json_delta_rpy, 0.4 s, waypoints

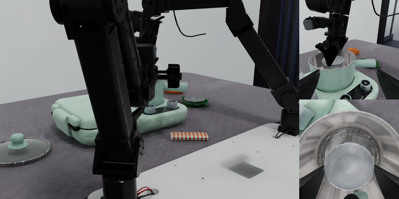R 392 -49 137, 17 10 -98, 55 -83 1, 78. L 235 40 192, 69 -72 -1, -72 -69 0, 88. Camera -440 593 361, 75 -61 -27, -63 -78 0

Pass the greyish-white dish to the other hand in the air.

{"right": {"position": {"x": -39.5, "y": -13.6, "z": 65.1}, "rotation": {"roll": -0.2, "pitch": 0.7, "yaw": 3.5}, "grip": 0.74}, "left": {"position": {"x": 0.0, "y": 0.0, "z": -0.1}, "rotation": {"roll": -0.1, "pitch": 0.0, "yaw": 0.0}}}
